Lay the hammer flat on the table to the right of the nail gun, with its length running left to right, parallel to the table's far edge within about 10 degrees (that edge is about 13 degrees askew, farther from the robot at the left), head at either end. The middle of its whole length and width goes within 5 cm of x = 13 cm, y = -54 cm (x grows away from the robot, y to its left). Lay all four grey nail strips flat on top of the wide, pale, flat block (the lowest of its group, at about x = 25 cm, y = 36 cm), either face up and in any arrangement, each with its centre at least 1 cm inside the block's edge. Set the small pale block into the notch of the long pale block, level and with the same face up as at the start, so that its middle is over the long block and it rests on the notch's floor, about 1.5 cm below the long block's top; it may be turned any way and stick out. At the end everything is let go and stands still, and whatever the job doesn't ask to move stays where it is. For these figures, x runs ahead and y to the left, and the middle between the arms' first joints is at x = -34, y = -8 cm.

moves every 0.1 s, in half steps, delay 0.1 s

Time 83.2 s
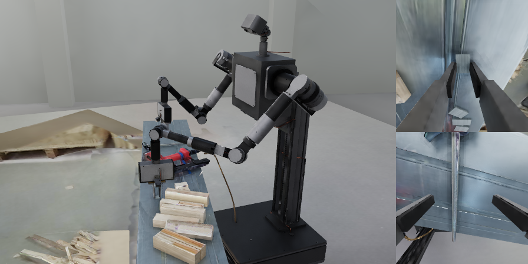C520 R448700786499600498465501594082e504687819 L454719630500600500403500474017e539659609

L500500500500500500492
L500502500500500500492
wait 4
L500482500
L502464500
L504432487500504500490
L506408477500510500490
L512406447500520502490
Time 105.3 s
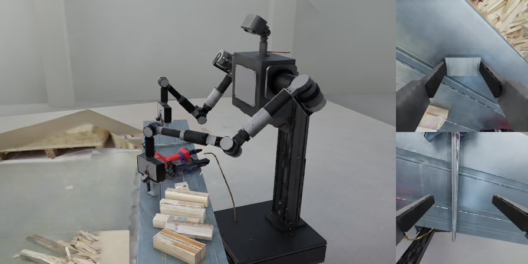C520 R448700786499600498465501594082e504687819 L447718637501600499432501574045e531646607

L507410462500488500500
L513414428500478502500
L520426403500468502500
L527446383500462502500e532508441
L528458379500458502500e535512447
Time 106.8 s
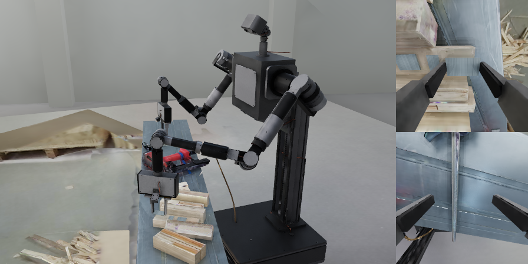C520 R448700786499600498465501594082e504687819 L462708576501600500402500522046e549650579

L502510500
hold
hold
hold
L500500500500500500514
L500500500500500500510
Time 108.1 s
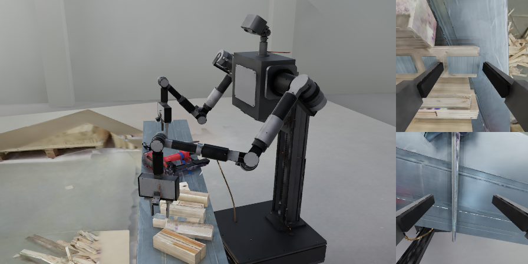C520 R448700786499600498465501594082e504687819 L462709576501600500403501522056e549651580

L496420511
L487426541
L483442570500496502500
L478470602500496500500
L473490617500496500500
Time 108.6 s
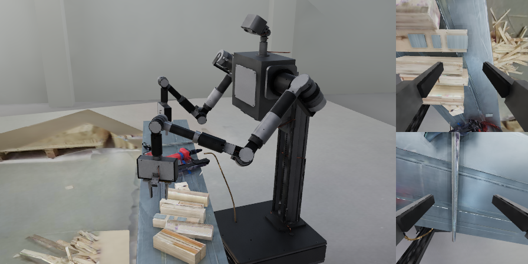C520 R448700786499600498465501594082e504687819 L460693589501600500402501519056e543647585

L473500625500494500500e462518582
L474502625500492500500e465518586
L475506629502492500500
L475508627500494500500
L477510626500494500500
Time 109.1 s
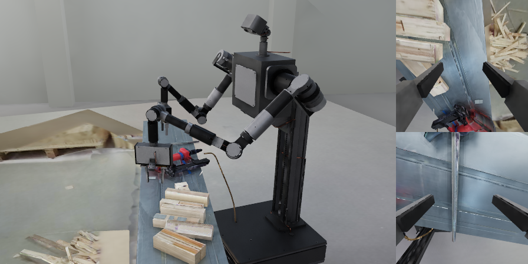C520 R448700786499600498465501594082e504687819 L453694622501600500401501512056e534649605

L476510624502492500500
L476510624500492500500
L476510624500494500500
L477510626500494500500
L476510624500494500500
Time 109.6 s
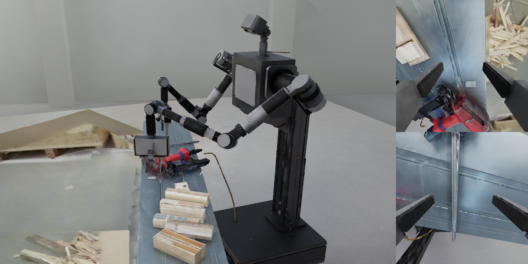C520 R448700786499600498465501594082e504687819 L447697651501600500400501505056e527646623

L477516618500496500500e473450562
L480520610500496500500e471440552
L484542568
L491566540
L501566516
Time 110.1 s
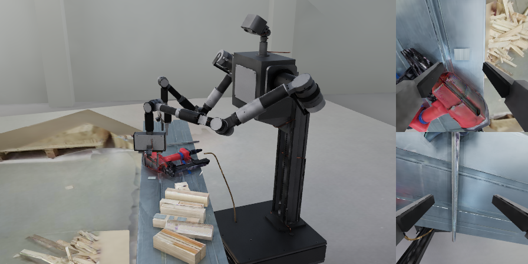C520 R448700786499600498465501594082e504687819 L442708678501600501400501502056e521636638

L502552500
L500526498
L502506498
L500500500
hold
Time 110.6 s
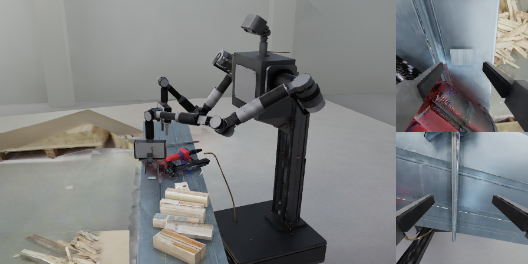C520 R448700786499600498465501594082e504687819 L442714678501600500400501502056e521635639

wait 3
L501508496500500500495
L502514491500500500495
L502516491
L501518494
L501518496
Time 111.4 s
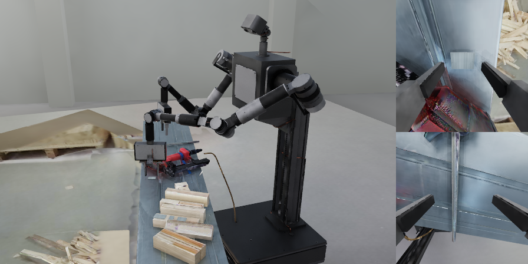C520 R448700786499600498465501594082e504687819 L442716677501600500400501501052e521636638

L501520496
L500514498
L500510500
L500504502500502500478
L502502500500500500478
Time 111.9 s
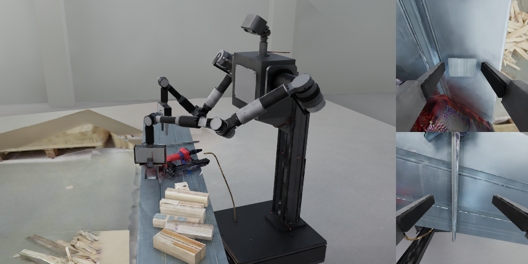C520 R448700786499600498465501594082e504687819 L442719676501600499400501502044e522636639

L502500502502500500492
L502496502502500500494
L502500500500500500494e502502510
L500502500500500500494e500500512
L500500502500500500504e500496510
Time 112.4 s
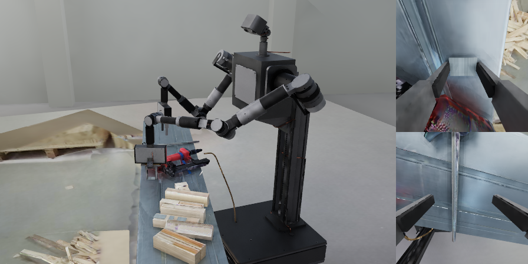C520 R448700786499600498465501594082e504687819 L442719675500600500400500502036e522638638

hold
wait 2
L500482500
L500462500
L508438480
L517420460
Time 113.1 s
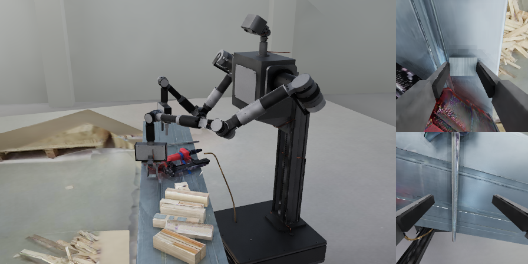C520 R448700786499600498465501594082e504687819 L443714676501600500400501502036e523638635

L531438425500502500500
L544458400500504500500
L552470385500506500500
L554476384500506500500
L555478382500506502500e552542409
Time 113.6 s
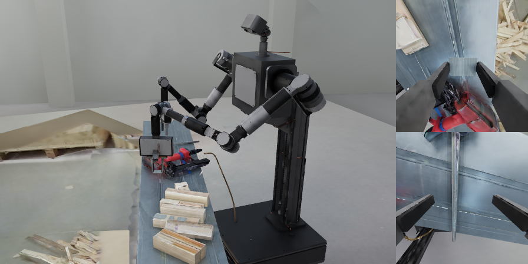C520 R448700786499600498465501594082e504687819 L453700654501600500400501506036e529645613

L555478382500508502500e556538416
L556480384500508500500
L556480384500508500500
L555484382500508500500
L557488380498506500500
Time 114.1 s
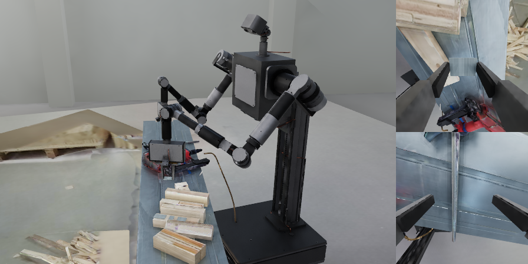C520 R448700786499600498465501594082e504687819 L468694624501600500401501515036e543652589

L557494380498506500500e567514433
L559496379500506500500e570514438
L560500383500506500500
L557500381
L557504381500502498500
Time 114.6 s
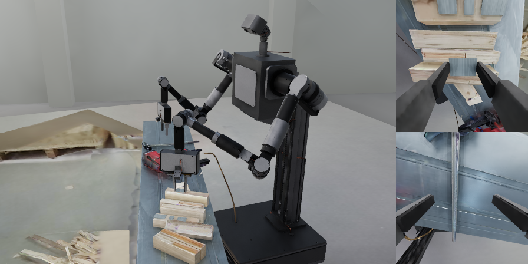C520 R448700786499600498465501594082e504687819 L485693590501600500402501522036e562654570

L557506381
L546536406e566514471
L534564431e557528491
L520576468
L510574488
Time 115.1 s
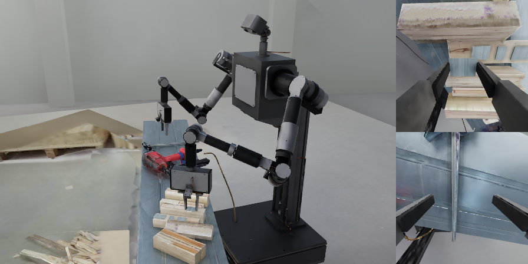C520 R448700786499600498465501594082e504687819 L495703569502600500402502522036e577656562

L504550499
L504526499
L502510500
hold
hold
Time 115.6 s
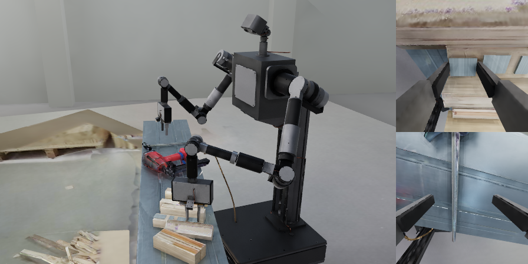C520 R448700786499600498465501594082e504687819 L495710569502600500402502522036e580658563

hold
L500500500498500500514
L500500500498500500510
hold
hold
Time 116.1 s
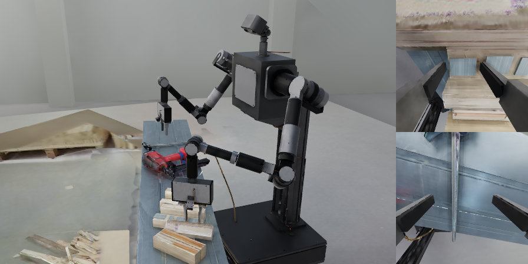C520 R448700786499600498465501594082e504687819 L495710568502600499402502522047e580658562

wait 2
L500490500
L500480500
L498456500
L494436501
L480422502500500502526
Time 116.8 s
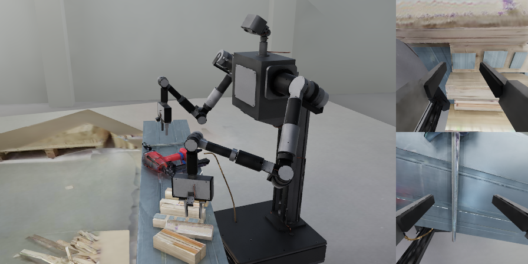C520 R448700786499600498465501594082e504687819 L496705569503600499403503522047e578657562

L470416504500500502526
L471434506500500502516
L472456505500500502509
L486480503e479498510
L494494501e491504508
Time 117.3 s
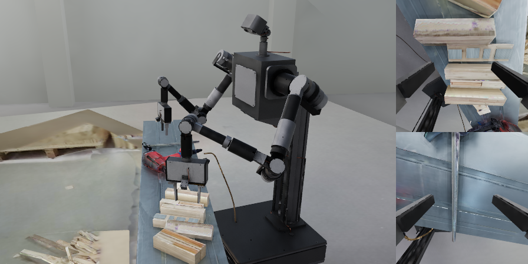C520 R448700786499600498465501594082e504687819 L489688570501600500402501522081e570650562

hold
hold
hold
R488506490500502500488
R476514482502504498488
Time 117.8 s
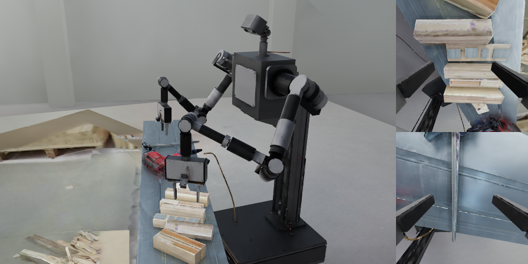C520 R447700786498600498465501594075e503687817 L489688570501600500402501522081e569651562

R464520468504506497474
R452526460504508497476
R461522465503506495489
R471514475
R485506486
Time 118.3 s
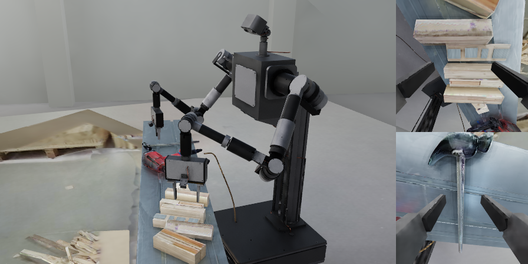C520 R438705778501600501470499595048e500685812 L489688570501600500402501522081e569651562

R497502496
hold
hold
R508516500500502500491
R517534503500502500491
